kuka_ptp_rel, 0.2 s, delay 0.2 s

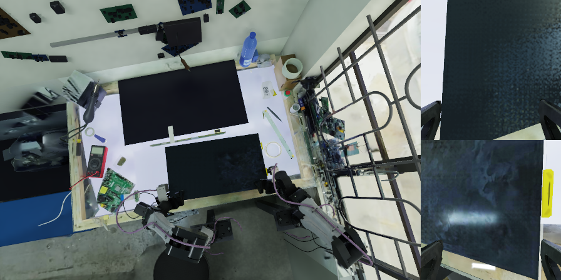R joints 24 64 19 -17 -16 35, 195 -83 39, 32 44 -84, -4 -88 -47, 90. L joints 58 100 51 -50 39 54, 215 371 49, 48 -43 -77, 1 -87 49, 90. Camera 229 193 1252, 19 -4 -98, -17 -99 0

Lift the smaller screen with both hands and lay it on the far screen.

R: PTP_REL {A1 -4.18, A2 -0.85, A3 -0.70, A4 0.49, A5 -6.13, A6 -1.73}
R: GRIP(89.4)
L: PTP_REL {A1 1.20, A2 3.61, A3 3.50, A4 -6.11, A5 3.41, A6 1.35}
